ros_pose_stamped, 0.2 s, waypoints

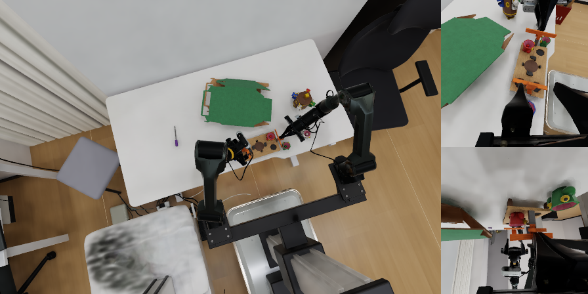R 236 -130 88, -20 79 -58, -97 -25 1, 0. L 230 75 112, 15 -66 -74, -96 -27 5, 58. Camera 42 257 1255, 20 -6 -98, -29 -96 0
right_pose: {position: {x: 0.2363, y: -0.1298, z: 0.0876}, orientation: {x: -0.700, y: 0.547, z: 0.365, w: 0.280}}
right_gripper: {position: 0.0000}
left_pose: {position: {x: 0.2298, y: 0.0747, z: 0.1117}, orientation: {x: 0.749, y: -0.556, z: 0.273, w: 0.236}}
left_gripper: {position: 0.0576}

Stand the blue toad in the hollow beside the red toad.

right_pose: {position: {x: 0.2363, y: -0.1297, z: 0.0876}, orientation: {x: -0.700, y: 0.547, z: 0.364, w: 0.280}}
left_pose: {position: {x: 0.2204, y: 0.1064, z: 0.0976}, orientation: {x: 0.778, y: -0.526, z: 0.272, w: 0.209}}
left_gripper: {position: 0.0581}
